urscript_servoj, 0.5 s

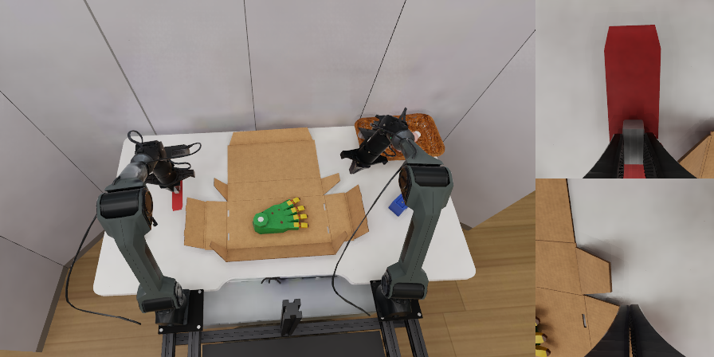R joints -5 121 -89 19 67 -13, 403 -267 89, -6 34 -94, 2 -94 -34, 0. L joints 6 114 -73 -2 54 0, 369 333 90, 2 -3 -100, 10 -99 3, 13. Camera -147 23 1051, 48 0 -88, -4 -100 -2
servoj([-0.0943, 2.1167, -1.5530, 0.3323, 1.1616, -0.2263]) # right
rq_move(255) # right
servoj([0.0961, 1.9811, -1.2809, -0.0319, 0.9434, 0.0033]) # left
rq_move(221) # left

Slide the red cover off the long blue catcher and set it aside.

servoj([0.1156, 2.0778, -1.2247, 0.0084, 0.7812, -0.0017]) # left
rq_move(255) # left
